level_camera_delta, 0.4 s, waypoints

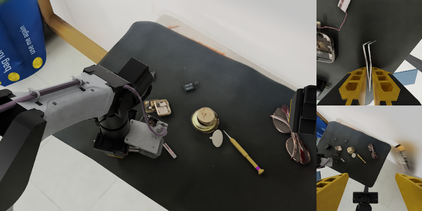R 263 510 262, 8 88 46, 99 -1 -14, 94. L -85 807 342, 1 100 -1, -23 -1 -97, 9. Camera 819, 0 88 48, 100 0 0

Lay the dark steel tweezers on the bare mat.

R500500500500500500500 L499459502500494502499
